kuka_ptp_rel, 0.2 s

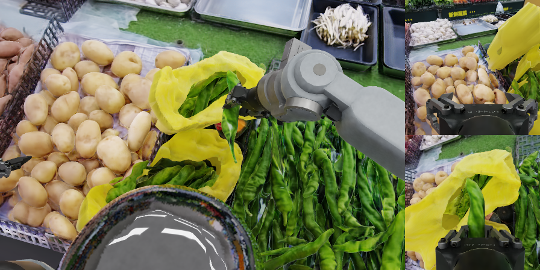R joints 23 56 -52 104 167 -19 65, 502 43 303, 30 45 -84, 6 -89 -45, 30. L joints 142 -52 -113 -121 -52 36 52, 301 465 291, 74 -30 -60, -38 -93 0, 102. Camera -35 -39 1069, 51 14 -85, 26 -96 0

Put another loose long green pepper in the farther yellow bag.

R: PTP_REL {A1 -3.51, A2 5.19, A3 3.14, A4 -6.26, A5 -0.06, A6 -0.45, A7 3.27}
R: GRIP(19.4)
